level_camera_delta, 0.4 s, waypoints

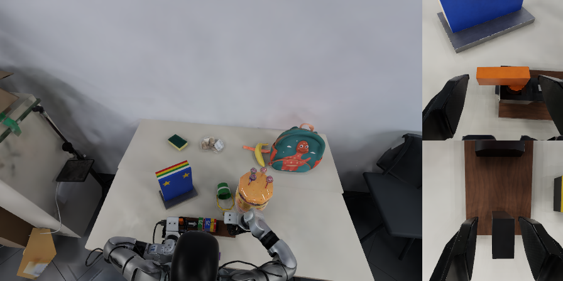R 124 1001 323, -42 91 4, 10 0 100, 37. L -125 970 336, 6 53 85, 100 -3 -6, 67. Camera 1030, 2 77 64, 100 -3 0

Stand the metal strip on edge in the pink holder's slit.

R499461497501500507501 L499484473500500500501
